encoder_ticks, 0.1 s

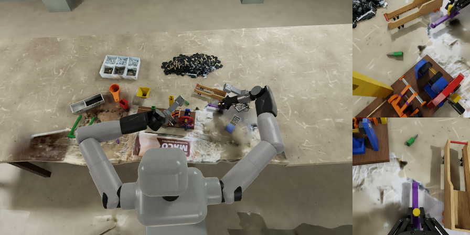R joints 92 53 -111 -45 60 -2 74, 551 -320 53, 21 66 -73, 95 -31 -1, 12. L joints -93 31 94 -108 -121 49 46, 454 -22 78, 45 -31 -84, -74 -66 -16, 0. Camera -122 -22 1145, 48 -1 -88, -5 -100 -1
3095,2647,787,1532,2727,2023,2893,12,992,2396,3117,815,669,2601,2570,0

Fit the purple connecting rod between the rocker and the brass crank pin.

3126,2658,788,1514,2720,2044,2903,0,992,2396,3117,815,669,2601,2570,0
